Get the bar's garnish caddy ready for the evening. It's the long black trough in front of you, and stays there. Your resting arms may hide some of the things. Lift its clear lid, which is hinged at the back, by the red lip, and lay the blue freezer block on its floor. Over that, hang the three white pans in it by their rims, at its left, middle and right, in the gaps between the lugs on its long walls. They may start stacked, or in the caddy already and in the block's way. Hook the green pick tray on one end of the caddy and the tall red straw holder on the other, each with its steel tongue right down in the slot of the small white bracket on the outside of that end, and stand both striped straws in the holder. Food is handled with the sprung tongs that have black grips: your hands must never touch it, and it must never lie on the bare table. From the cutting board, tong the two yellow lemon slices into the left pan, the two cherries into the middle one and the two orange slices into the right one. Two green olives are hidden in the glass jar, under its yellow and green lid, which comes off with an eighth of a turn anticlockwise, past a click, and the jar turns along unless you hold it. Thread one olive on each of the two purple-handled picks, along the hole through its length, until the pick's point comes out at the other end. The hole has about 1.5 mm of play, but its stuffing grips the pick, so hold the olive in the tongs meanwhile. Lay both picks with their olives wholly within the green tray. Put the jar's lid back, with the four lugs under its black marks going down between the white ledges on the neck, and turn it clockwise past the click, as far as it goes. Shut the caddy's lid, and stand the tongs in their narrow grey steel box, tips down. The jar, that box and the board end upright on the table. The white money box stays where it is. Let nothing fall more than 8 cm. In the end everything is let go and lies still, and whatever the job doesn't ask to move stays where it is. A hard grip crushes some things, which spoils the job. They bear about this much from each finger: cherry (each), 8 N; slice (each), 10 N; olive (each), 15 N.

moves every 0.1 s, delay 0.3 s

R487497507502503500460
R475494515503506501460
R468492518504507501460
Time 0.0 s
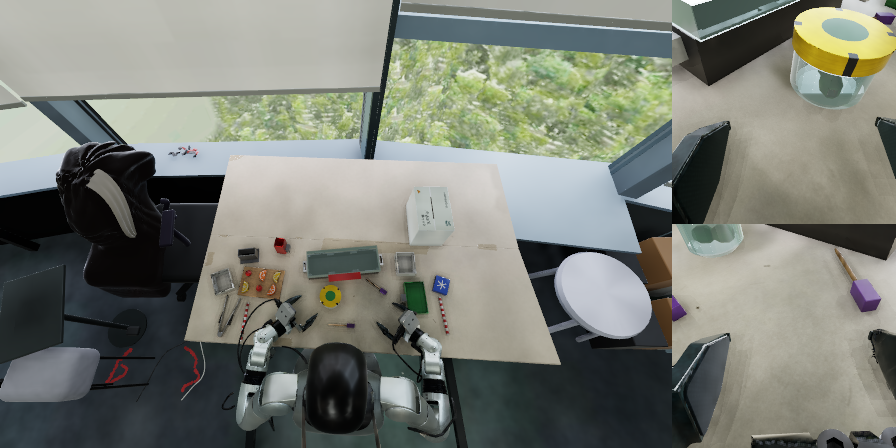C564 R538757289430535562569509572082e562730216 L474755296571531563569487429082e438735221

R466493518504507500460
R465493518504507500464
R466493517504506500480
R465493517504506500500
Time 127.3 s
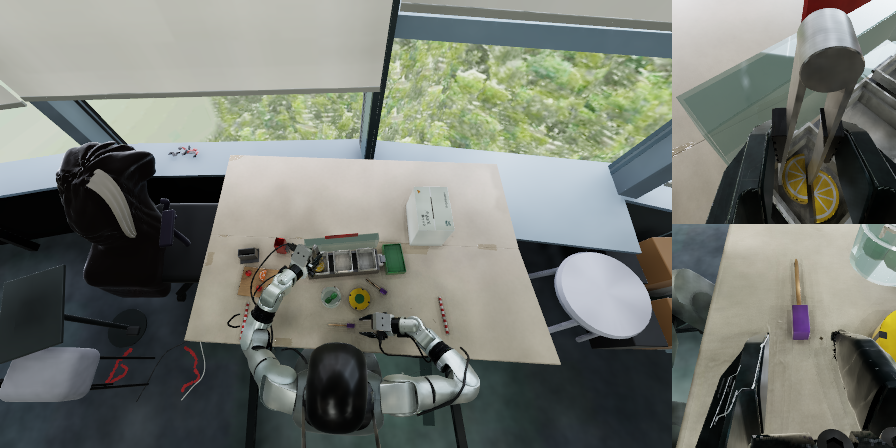C564 R516754278412547503504501600037e577711241 L482736337554543572582494443029e438724266

L500485500
L500483500
L500489500
L500495500
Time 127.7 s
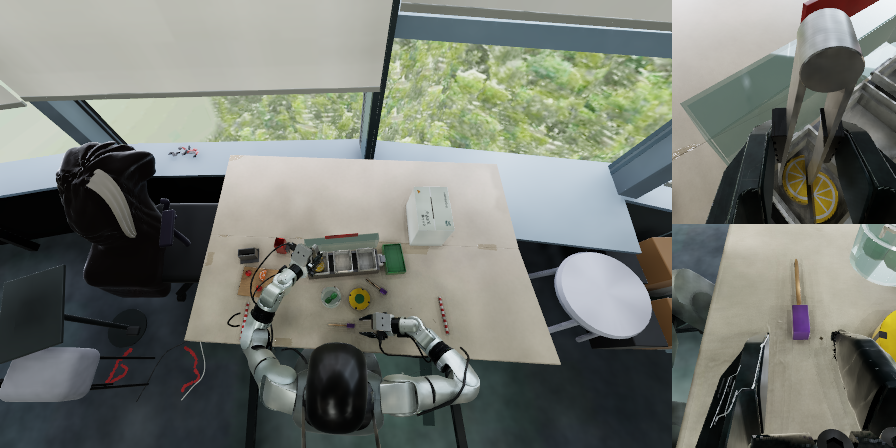C564 R516754278412547503504501600037e577711241 L482734337554543572582495443029e439724267

L500498500
L500498500
L500498500
hold
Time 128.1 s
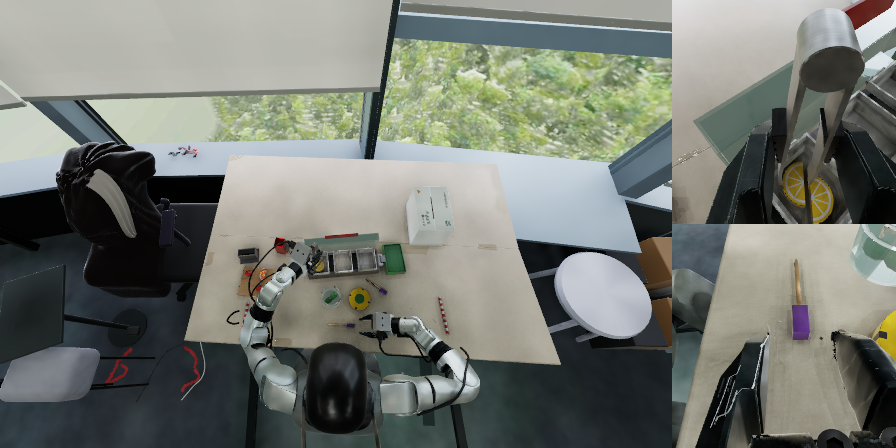C564 R516754278412547503504501600037e577711241 L482731337554543572582495443029e439722268

hold
hold
hold
hold
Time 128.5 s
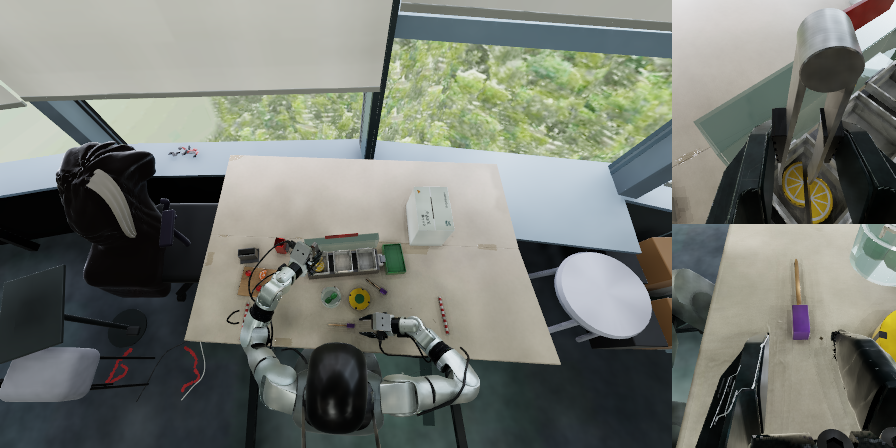C564 R516754278412547503504501600037e577711241 L482730337554543572582494443029e439722268

L500494495
L500488490
L487489486502499500500
L472495484503497500500
L463498484504496500500
L478495490505498499500
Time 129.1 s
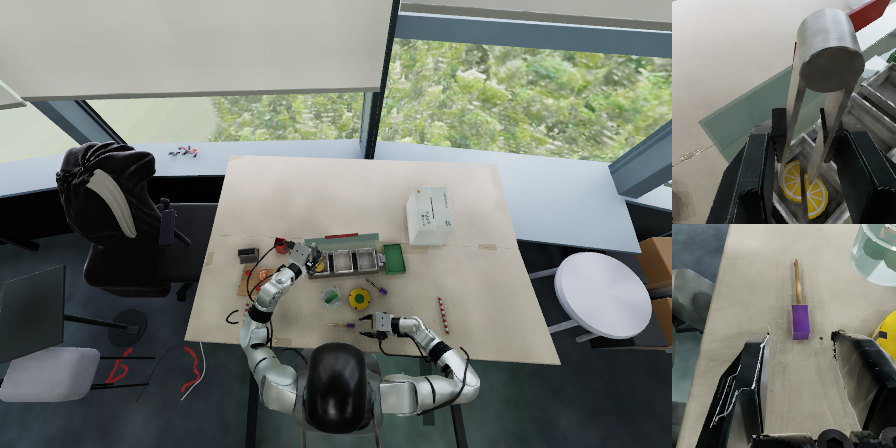C564 R516754278412547503504501600037e577711241 L481728335553543573582494443029e437722267

L478495490504497499500
L472498487501496499500
L463501483500495500500
L476498489
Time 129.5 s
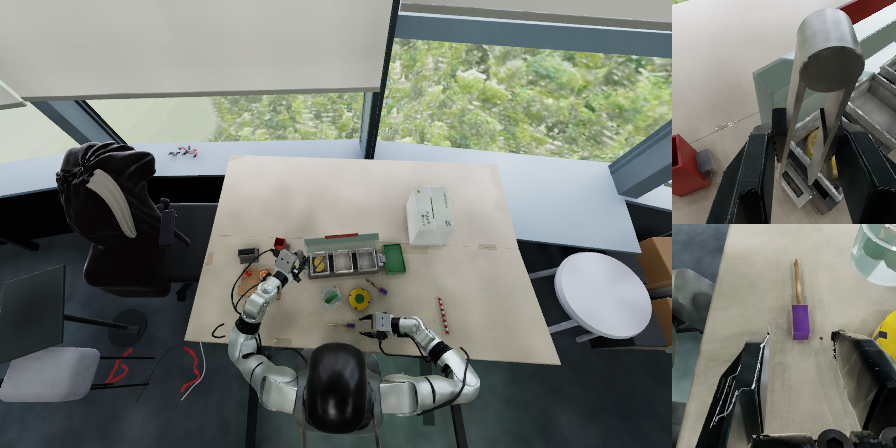C564 R516754278412547503504501600037e577711241 L470728330549541576585497447029e431722259

L477499489499497499500
L472503486497495499500
L464507480494494499500
L475504486496496499500
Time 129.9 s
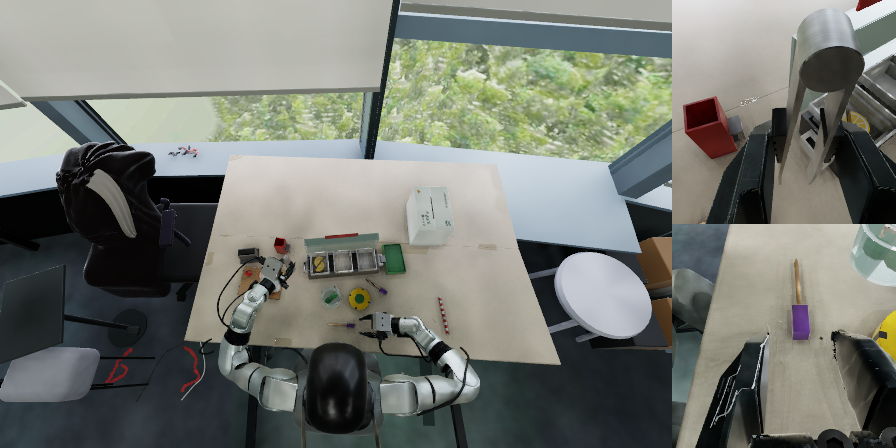C564 R516754278412547503504501600037e577711241 L460728326545542579587497451029e426721251

L475503487498496499500
L470508485498495499500
L464510483498493500500
L472504489500495501500
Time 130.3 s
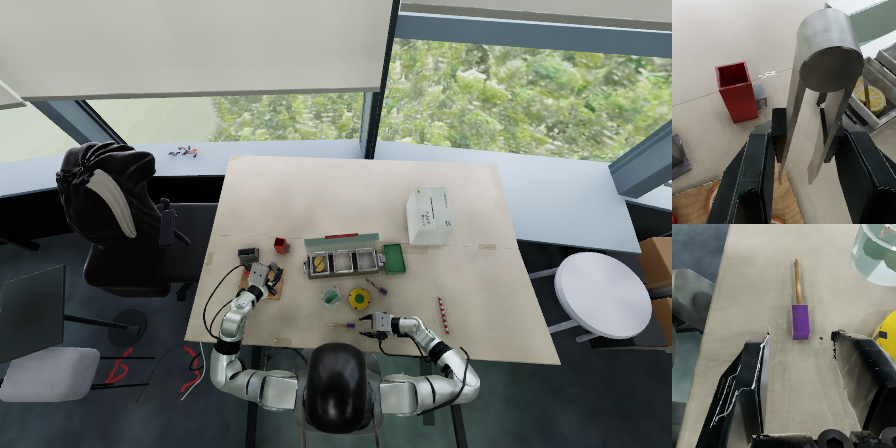C564 R516754278412547503504501600037e577711241 L450730321542546579590494456029e423719244

L476504491502496501500
L478506491502496500500
L478507491503496500500
L481506493502497501500
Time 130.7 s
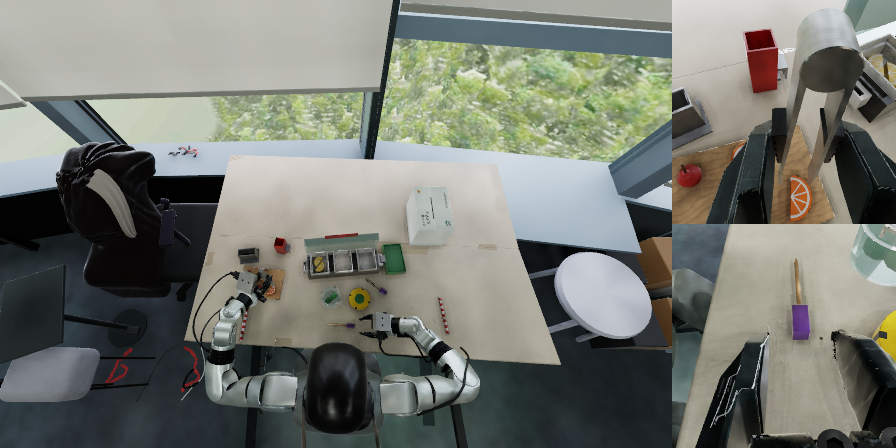C564 R516754278412547503504501600037e577711241 L441733316538547580592492461029e422719237

L484505494502497501500
L486505494
L488505494
L488506494500498501500
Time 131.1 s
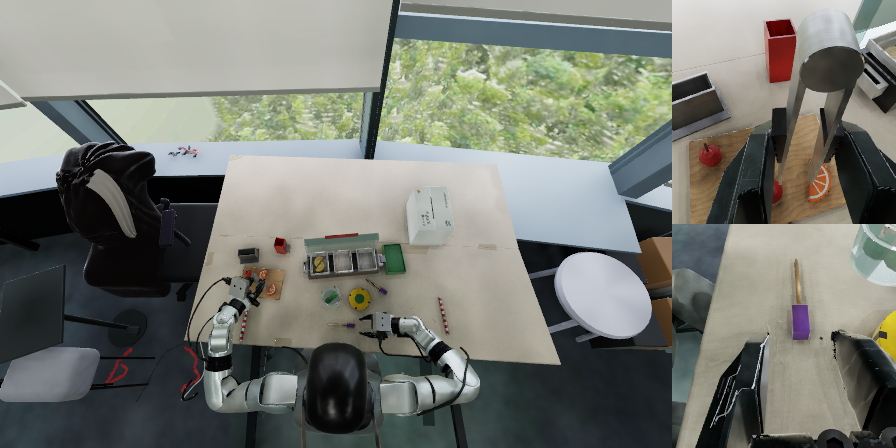C564 R516754278412547503504501600037e577711241 L435735313536544582593492464029e423720232

L488506494
L488506494500498500500
L491505496
L494505497
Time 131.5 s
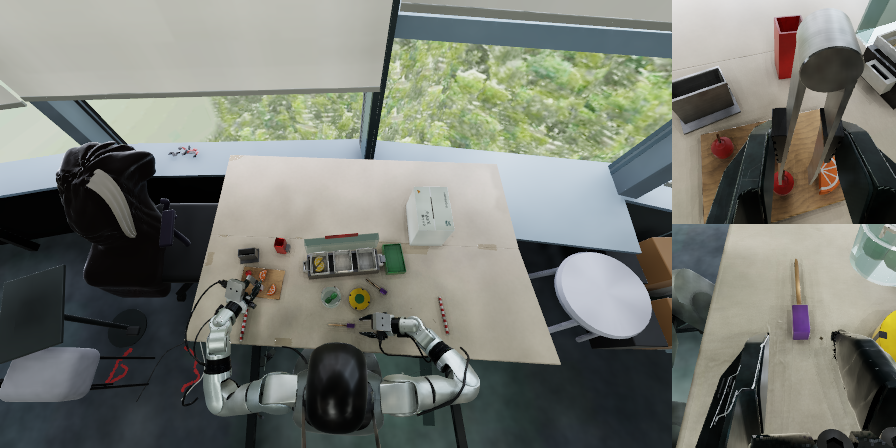C564 R516754278412547503504501600037e577711241 L432736312535543583593493465029e423720231

L495504497
L496505497
L496505497
L496504497
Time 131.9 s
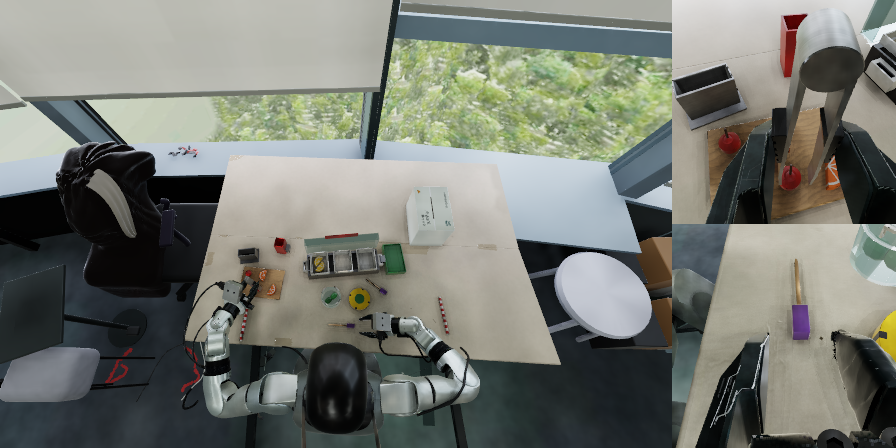C564 R516754278412547503504501600037e577711241 L430736312534542584594493465029e423720230

L497503497
L498502498
hold
hold
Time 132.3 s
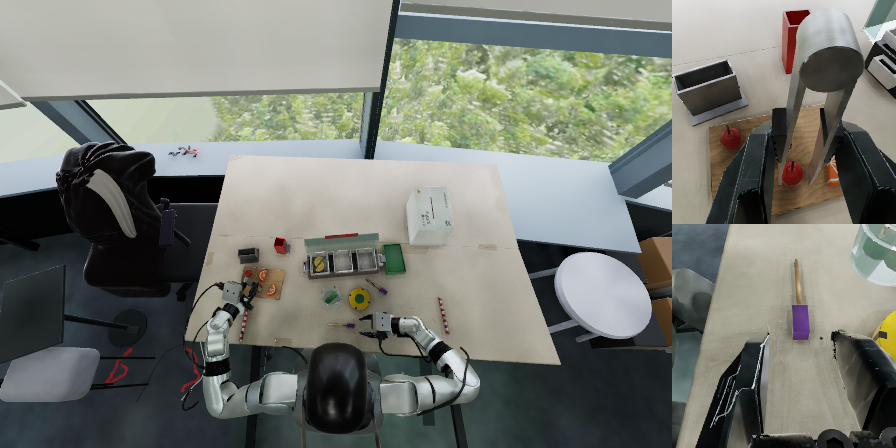C564 R516754278412547503504501600037e577711241 L430737311534543584594493466029e423720229

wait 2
L502502505500500501500
L504504509499500502500
L504505508
L502507503
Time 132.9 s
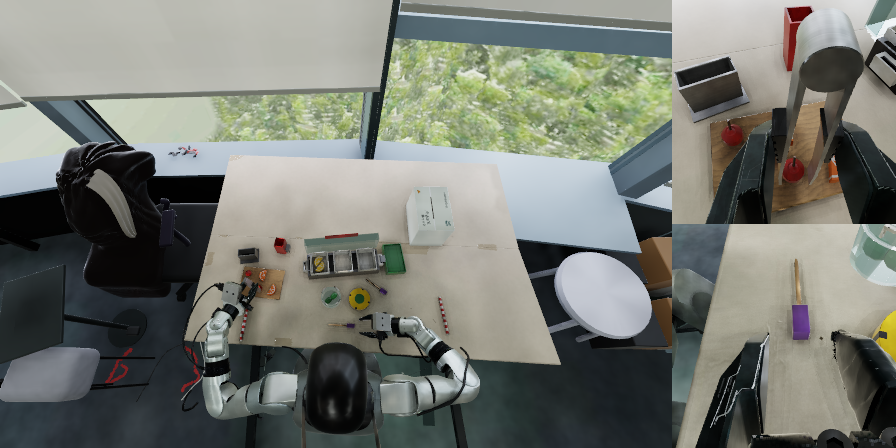C564 R516754278412547503504501600037e577711241 L429737311533543584594493466029e423720229

L500508500
L501508501
L501509501
L501508501
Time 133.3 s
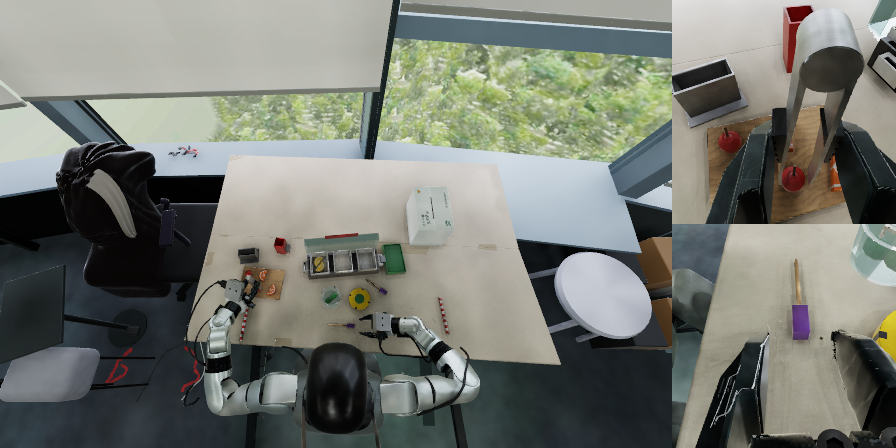C564 R516754278412547503504501600037e577711241 L430738313533544583594494466029e423721231

L501508501
L502508501
L502507501
L502504501
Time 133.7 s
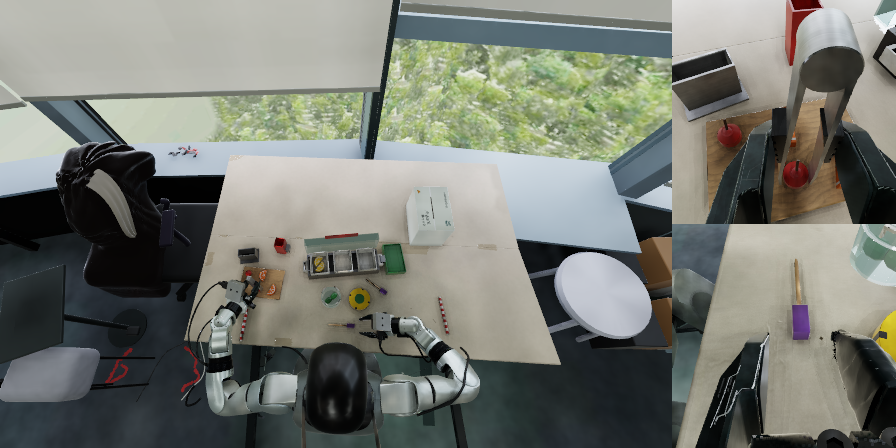C564 R516754278412547503504501600037e577711241 L430741313532545584594494467029e424722231

L502501501
L502501500
L502501500
hold
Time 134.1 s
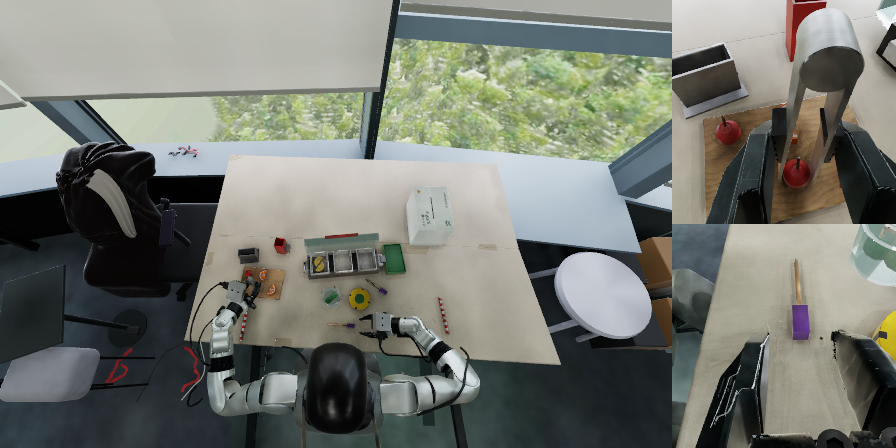C564 R516754278412547503504501600037e577711241 L430743313532544584594495467029e424723231

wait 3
L501501500500501500490
hold
L500501500500500500504
hold
hold
L499486499
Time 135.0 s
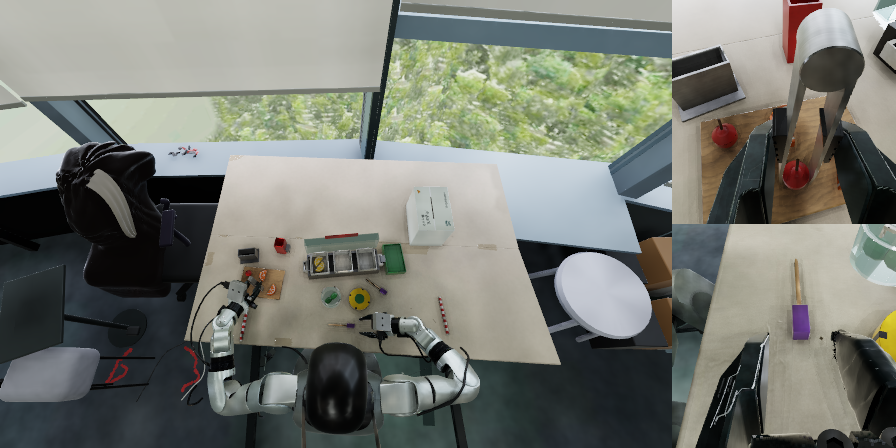C564 R516754278412547503504501600037e577711241 L431743313533544584594495465029e425723231

L499471499
L504462501
L509460504
L521469508
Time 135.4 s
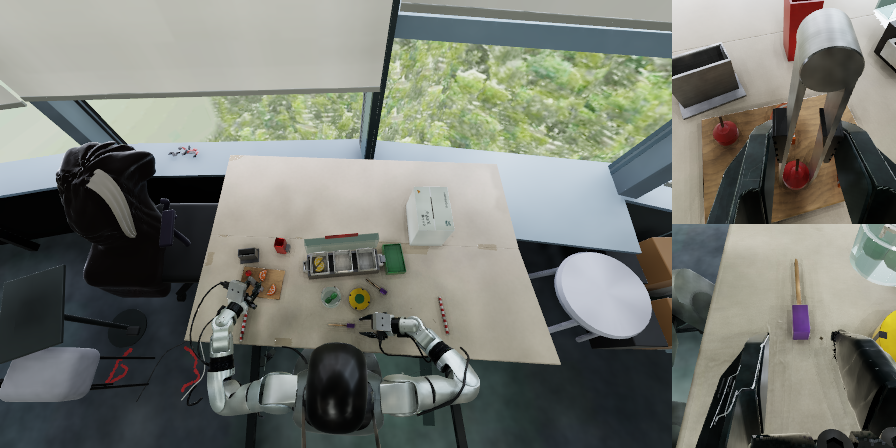C564 R516754278412547503504501600037e577711241 L430742313533545583594494466029e424722231

L531475511
L525486508
L527495507
L531498510
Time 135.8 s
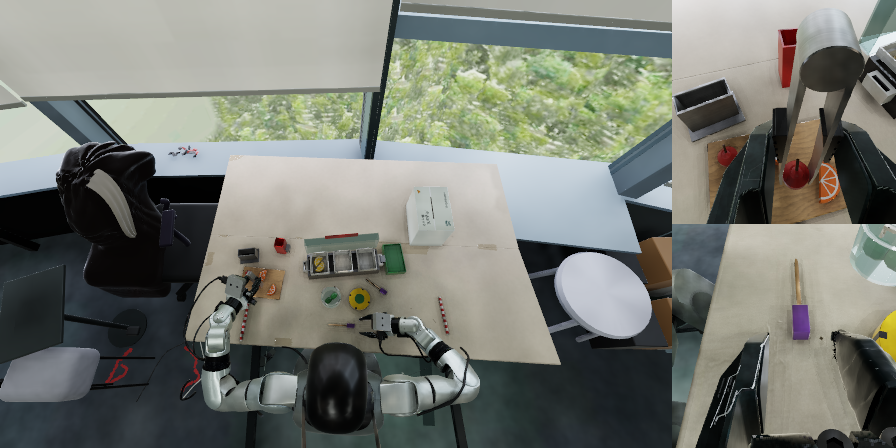C564 R516754278412547503504501600037e577711241 L434730315532544584594495466029e422719234

L539495513
L540499512
L541501511
L541501511
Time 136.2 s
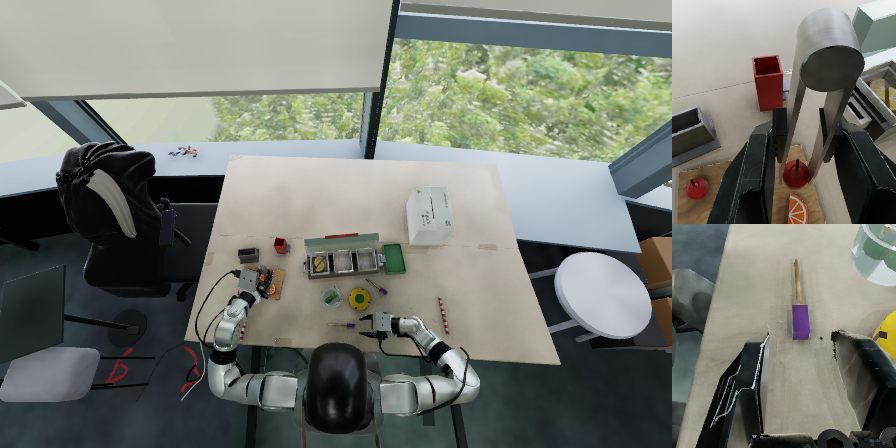C564 R516754278412547503504501600037e577711241 L445727318532543584594495466029e424721242

L541501511
L540500511
L540500511
L539500512
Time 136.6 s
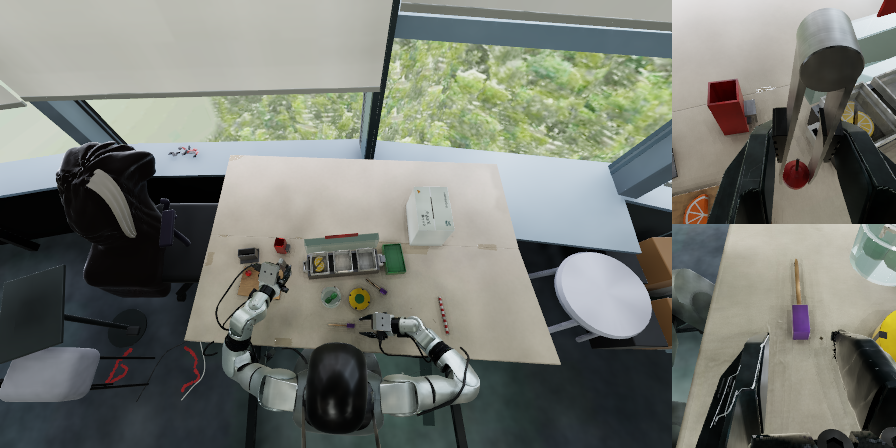C564 R516754278412547503504501600037e577711241 L459726323533543584594495466029e429725252

L539500513e519498526
L539499513e520496524
L540498513
L542498513
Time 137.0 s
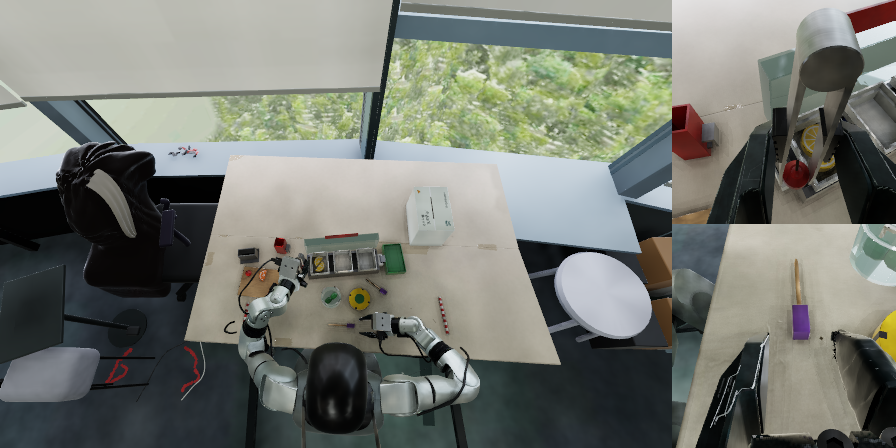C564 R516754278412547503504501600037e577711241 L473726327533544584594495466029e438727263

L539498514
L534498514
L529498513
L524497511
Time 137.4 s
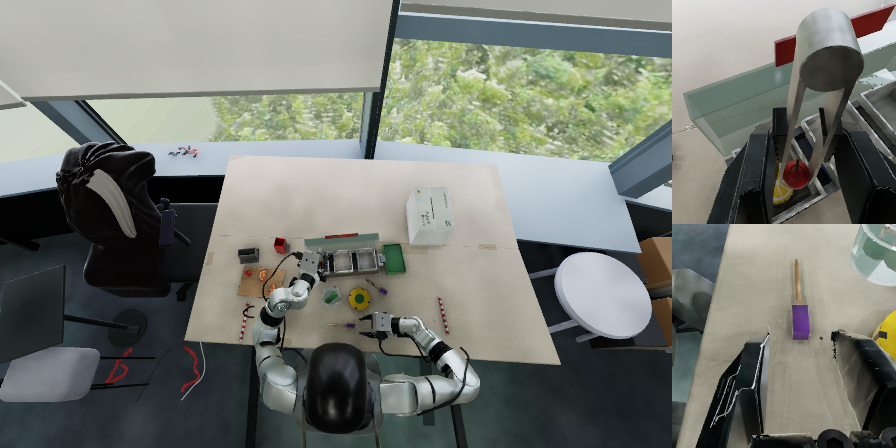C564 R516754278412547503504501600037e577711241 L488726330534545582593495464029e446726270

L520496510
L516495508
L512497507
L510499506
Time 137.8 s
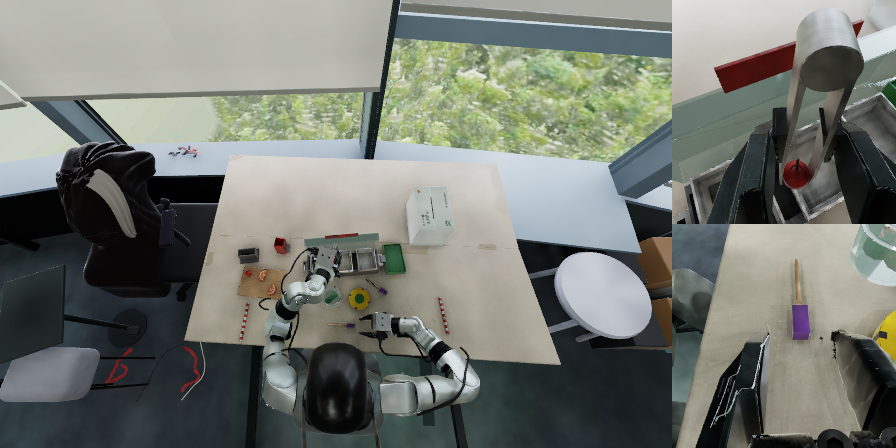C564 R516754278412547503504501600037e577711241 L498726334533546582594495465029e454725275

L509499505
L509498505
L509498505
L509499505
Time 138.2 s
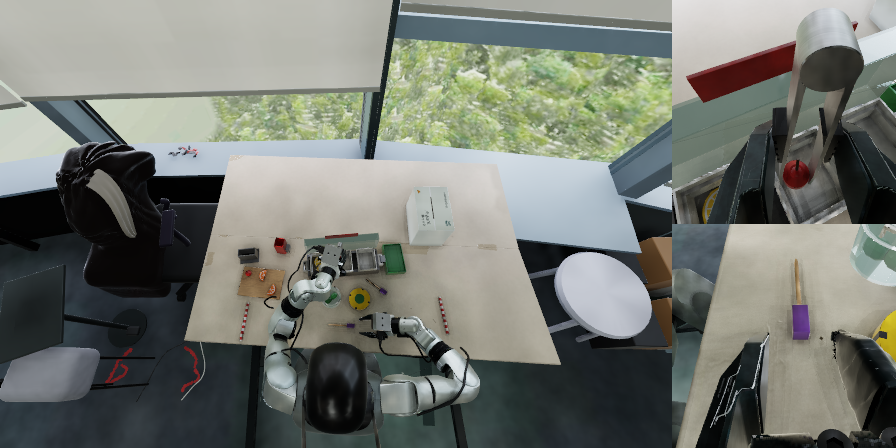C564 R516754278412547503504501600037e577711241 L501728336532547582594496466029e457725275

L508497504
L506494502
L505493501
L505492501
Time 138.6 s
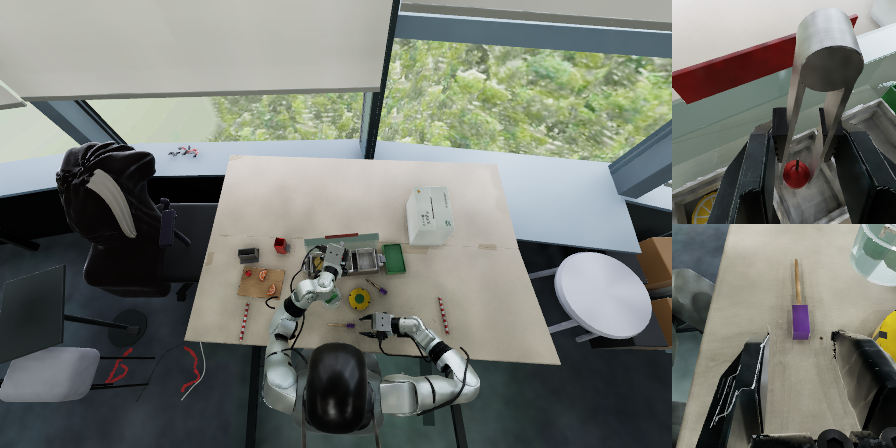C564 R516754278412547503504501600037e577711241 L502730337532547582594496466029e458725275

L505492501
L505492501
L503493501
L502495501
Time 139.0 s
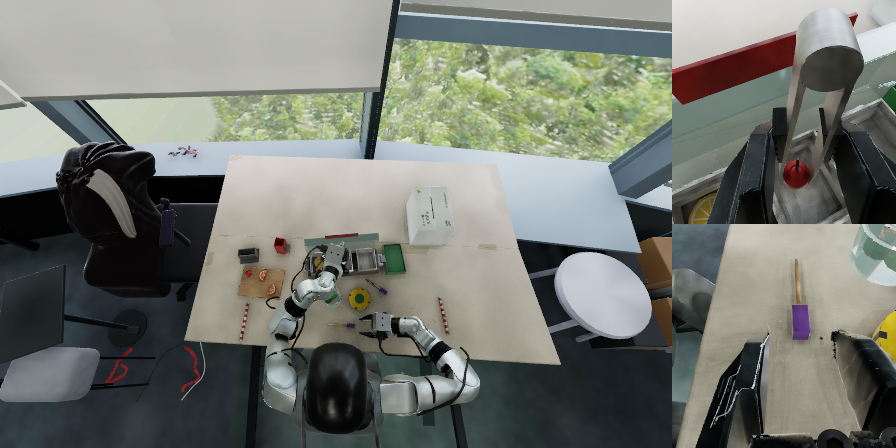C564 R516754278412547503504501600037e577711241 L503731337532547583594496466029e458725275

L501497500
L501498500
hold
hold
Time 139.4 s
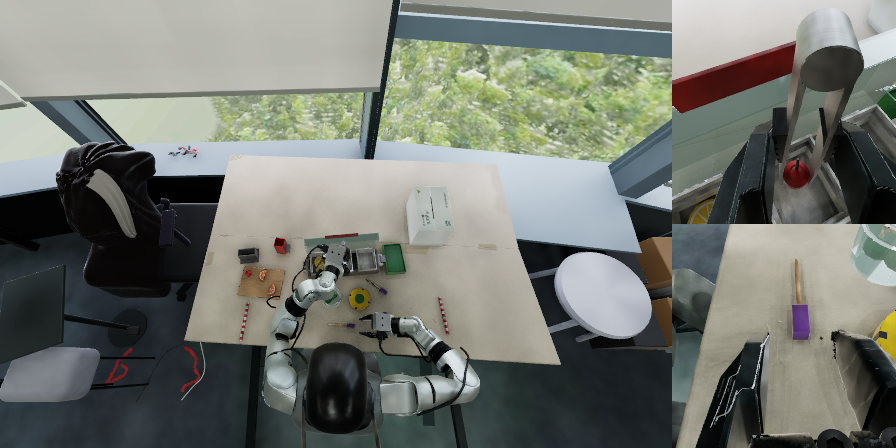C564 R516754278412547503504501600037e577711241 L503729337532545583594496466029e458725276

L501504503501500499500
L501509505
L500515505
L498518503
L497516501
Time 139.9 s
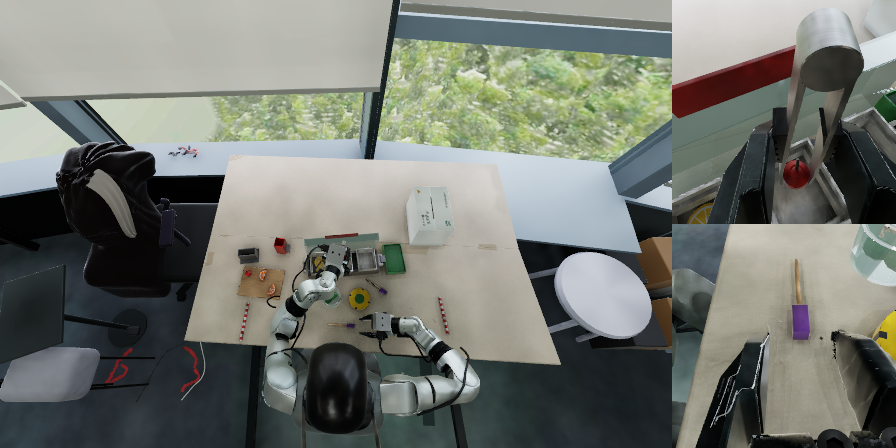C564 R516754278412547503504501600037e577711241 L504729338533544584594496465029e458725276

L497511501
L497510501
L498510501
L497512500
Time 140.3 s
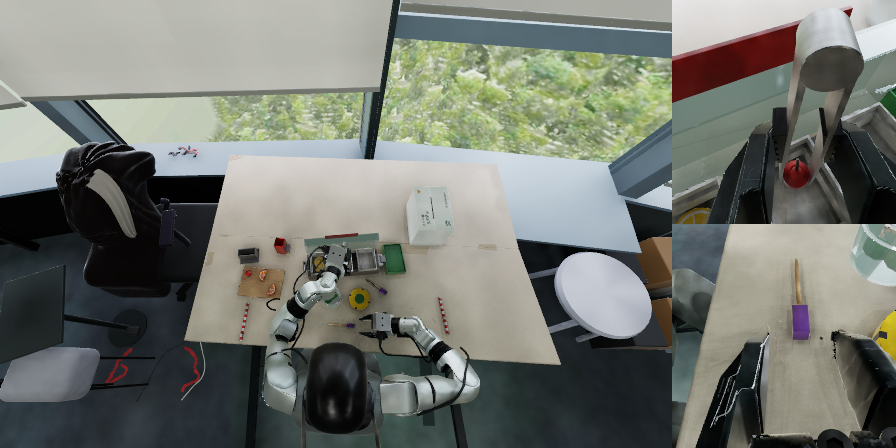C564 R516754278412547503504501600037e577711241 L505733338534543584593495465029e458726274

L497512500
L497510500
L497507501
L497505500
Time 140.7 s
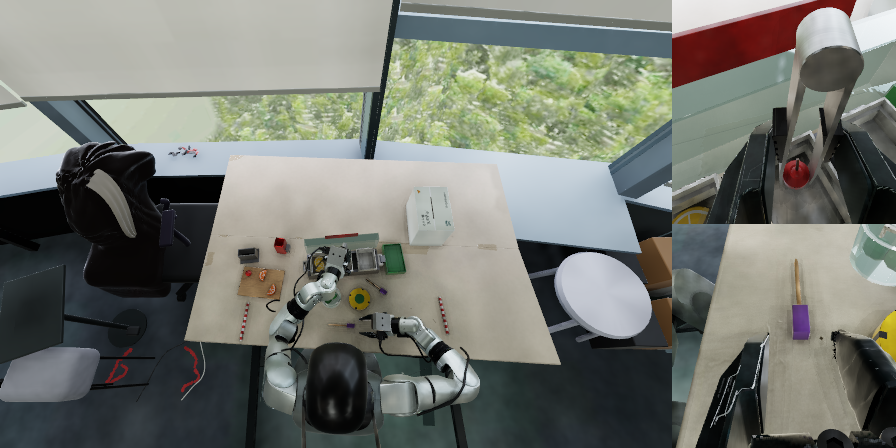C564 R516754278412547503504501600037e577711241 L505736338534543584594495465029e458727274

L497505500
L498504500
L498504500
L498503500
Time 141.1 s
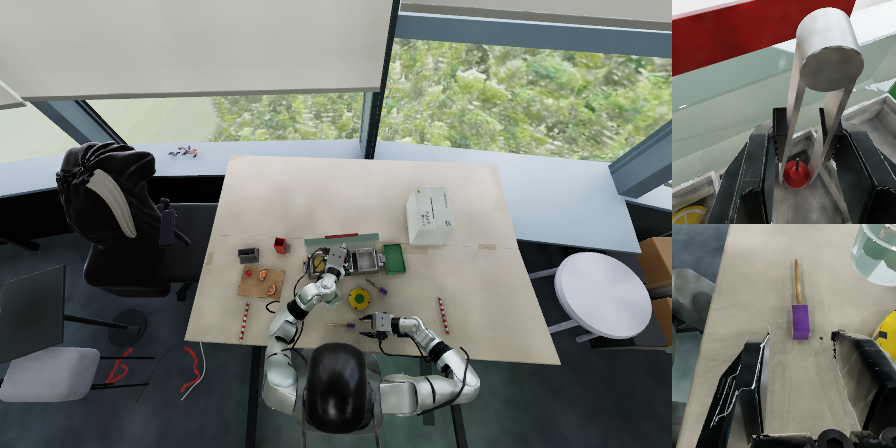C564 R516754278412547503504501600037e577711241 L504737339534543584594495465029e458728273

L499502500
hold
L499501500500499500514
hold
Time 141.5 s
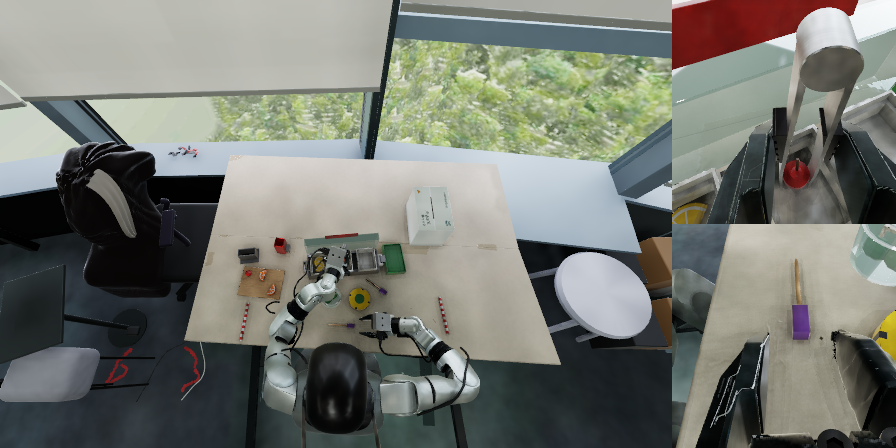C564 R516754278412547503504501600037e577711241 L504738338533544584594495465029e457728273

L500500500500499500495
L501500500500500500495
L501500500500500500495
L500500500500500500495
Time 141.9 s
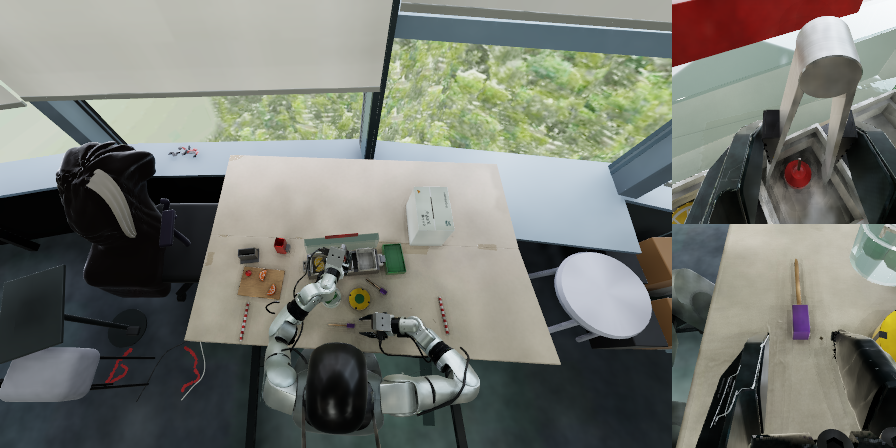C564 R516754278412547503504501600037e577711241 L504738339532544584594495466040e457728273

L500500500500500500495
L500491500500500500495
L500483500500500500495
L501476500500500499495
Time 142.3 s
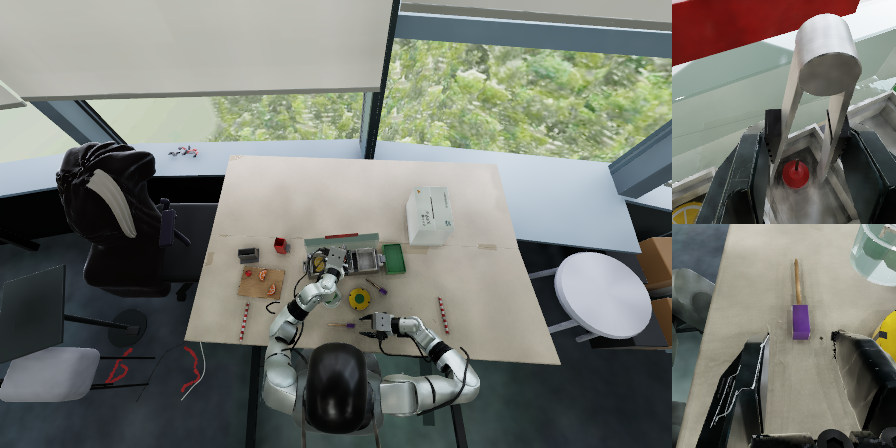C564 R516754278412547503504501600037e577711241 L504738339533544584594495466035e458728273

L502475499500501499509
L502484498
L501492498
L501497499
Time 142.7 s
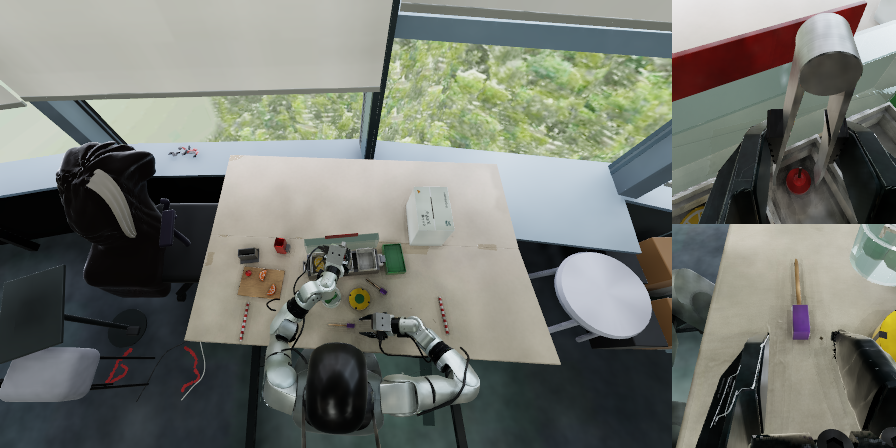C564 R516754278412547503504501600037e577711241 L504733339531544584594496467034e458726275

L502497499
L502497500
L502497500
L501498500
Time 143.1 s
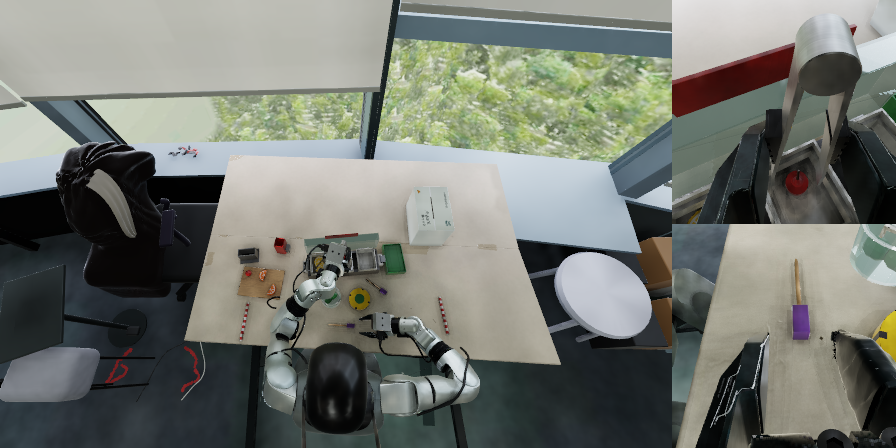C564 R516754278412547503504501600037e577711241 L504730339532544584594496467035e459725276

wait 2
L500494495500500500504
L500488490
L487485489504500499500
L473486491507501498500
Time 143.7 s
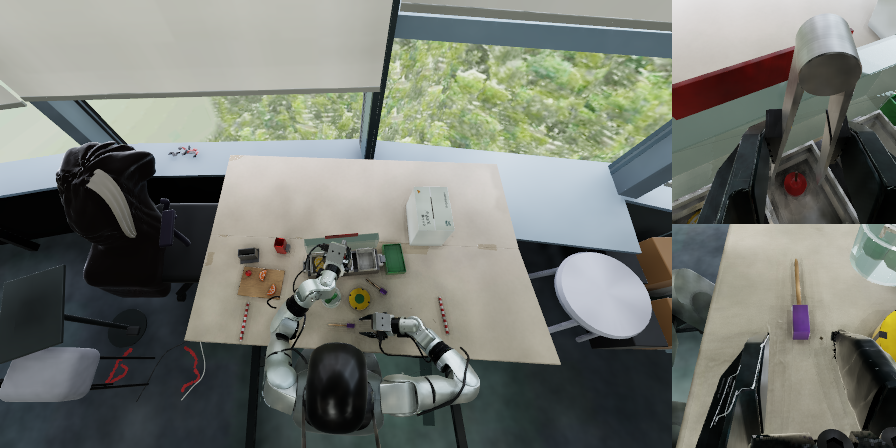C564 R516754278412547503504501600037e577711241 L504730339532544584594496466035e458725276

L463487493508500498500
L464489492507502497500
L464491492506503496500
L464493493505502496500
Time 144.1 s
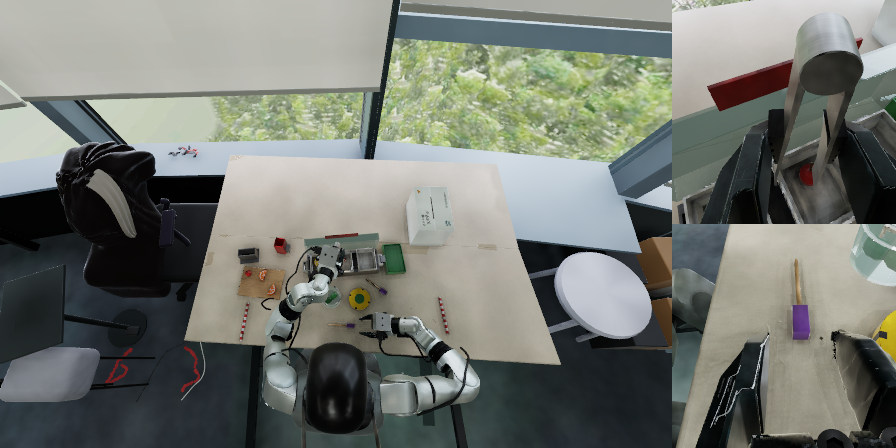C564 R516754278412547503504501600037e577711241 L497725336532539586594497467033e453726273

L465494493503502495500
L463498493502502495500
L461500494501503495500
L462502494500503495500
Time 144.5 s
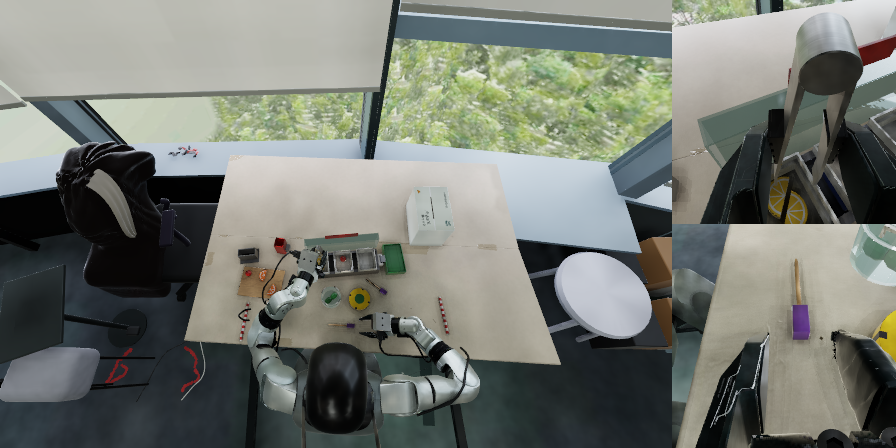C564 R516754278412547503504501600037e577711241 L483724334535533587593495464033e441726267

L459503496499502495500
L457507496497502495500
L456507496497502496500
L455507495497501496500
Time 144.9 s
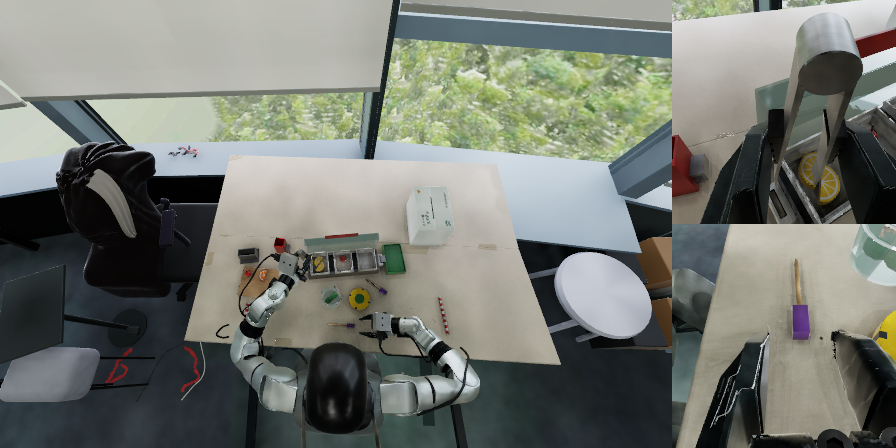C564 R516754278412547503504501600037e577711241 L471725331541533585591490460033e432724258

L454507495497501497500
L454507495
L453508495498498500500
L453508494498498501500
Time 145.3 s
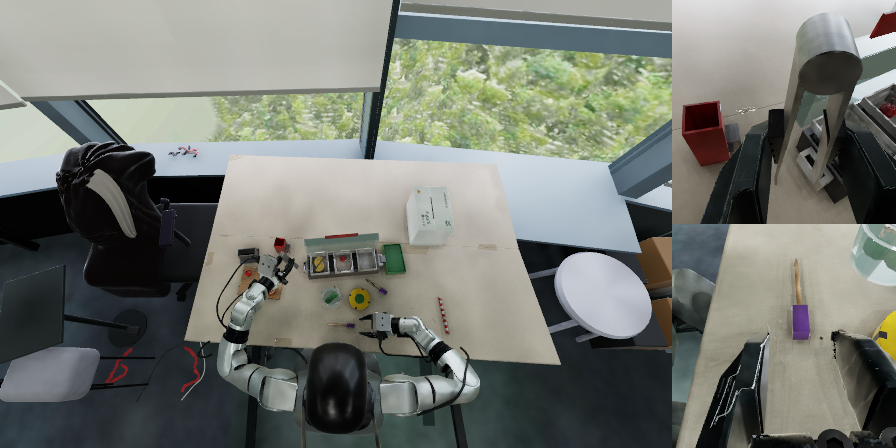C564 R516754278412547503504501600037e577711241 L457729329547535581588483457033e426721250

L452508494499497504500
L451509494499495505500
L454508494500495506500
L466504495500496505500
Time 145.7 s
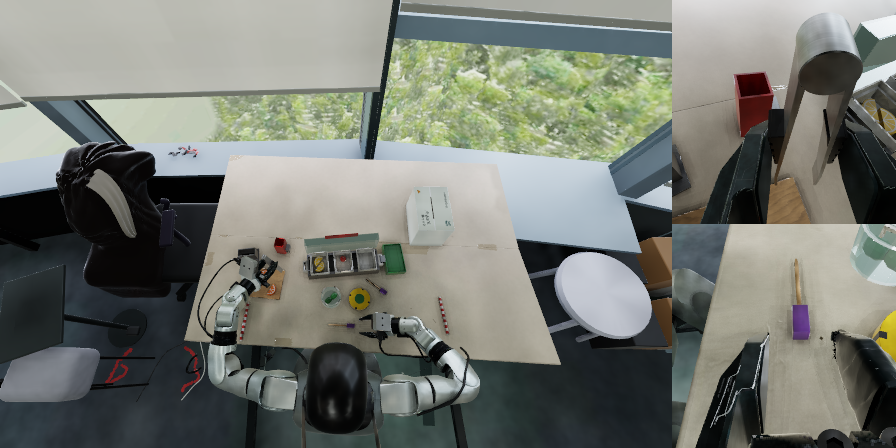C564 R516754278412547503504501600037e577711241 L443732327547537580588481457033e423717246

L470504495500496505500
L473503496500495505500
L472504496500495506500
L476503496500496506500
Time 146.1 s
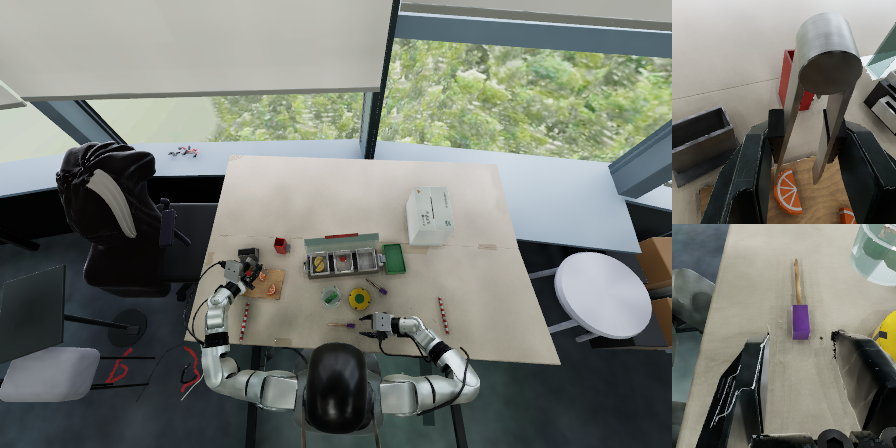C564 R516754278412547503504501600037e577711241 L431735326543540581590485460033e422715245

L479502496500496505500
L482502496500496504500
L483501496500497504500
L483501496500497504500
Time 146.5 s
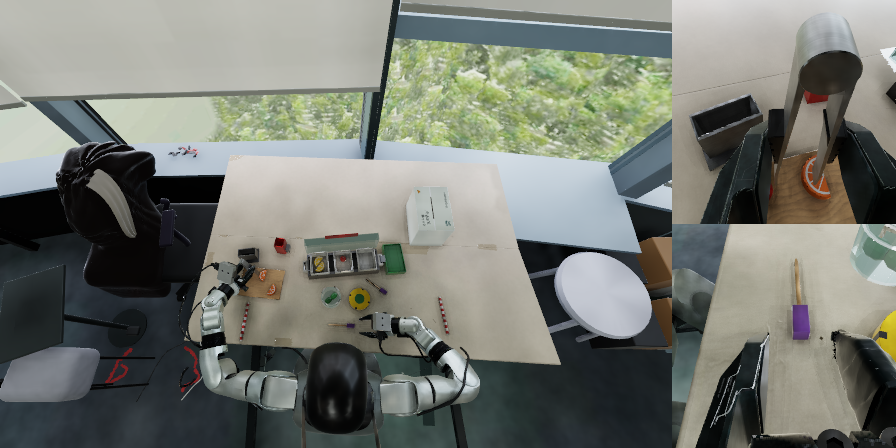C564 R516754278412547503504501600037e577711241 L425736326538541583592489463033e421714244

L483501496499497504500
L484501496499497504500
L487501497500497503500
L491500498
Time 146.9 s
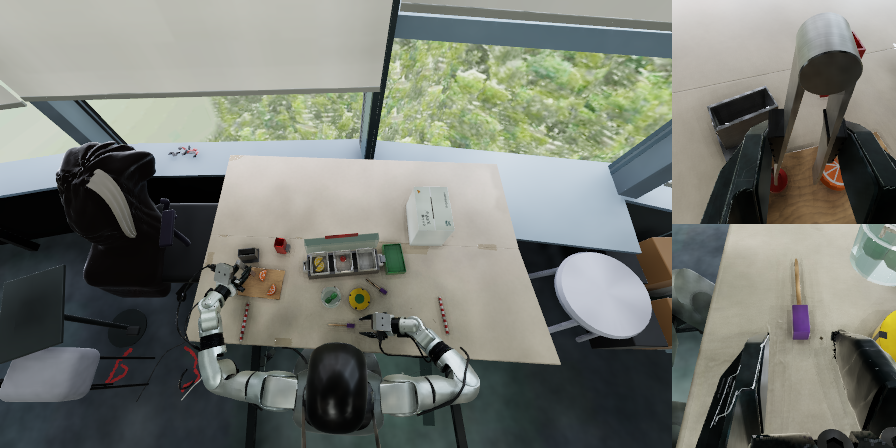C564 R516754278412547503504501600037e577711241 L421737325536542584593491465033e421714244

L492500498
L493500497
L493500497
L493500497
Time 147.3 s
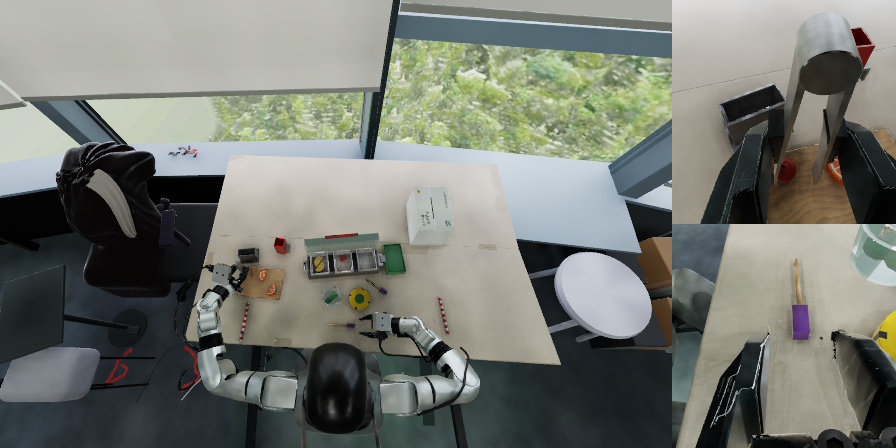C564 R516754278412547503504501600037e577711241 L420737325534542584594493465033e421714244

L495499499
L496499499
L497500499
hold
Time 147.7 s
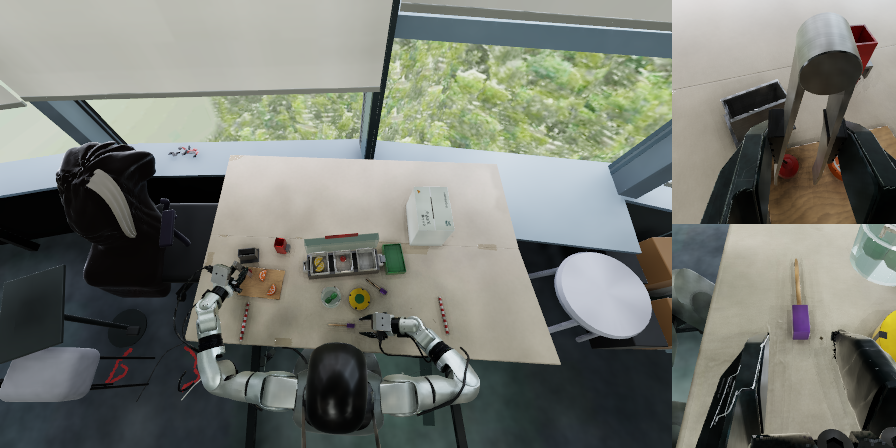C564 R516754278412547503504501600037e577711241 L419737324533542584594493466033e421714243

hold
hold
hold
L501501504499501500500
